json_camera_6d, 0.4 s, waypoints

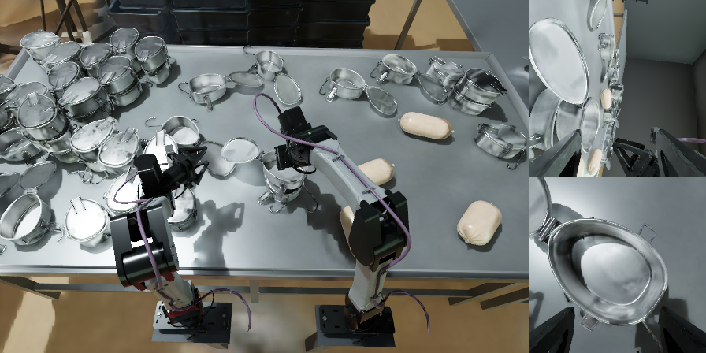R 84 -52 929, -6 10 99, 99 -15 7, 60. L -182 -59 918, 65 -54 53, 5 -67 -74, 53. Camera 969, 2 -54 -84
{"right": {"position": [0.084, -0.052, 0.929], "rotation": [-0.155, -0.984, 0.085, 0.986, -0.149, 0.074], "gripper": 0.060}, "left": {"position": [-0.182, -0.059, 0.918], "rotation": [-0.758, -0.508, 0.409, 0.048, -0.669, -0.742], "gripper": 0.053}}

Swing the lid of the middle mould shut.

{"right": {"position": [0.201, -0.018, 0.886], "rotation": [-0.007, -0.986, 0.168, 0.999, -0.001, 0.038], "gripper": 0.057}, "left": {"position": [-0.152, -0.053, 0.974], "rotation": [-0.757, -0.510, 0.409, 0.052, -0.670, -0.740], "gripper": 0.055}}
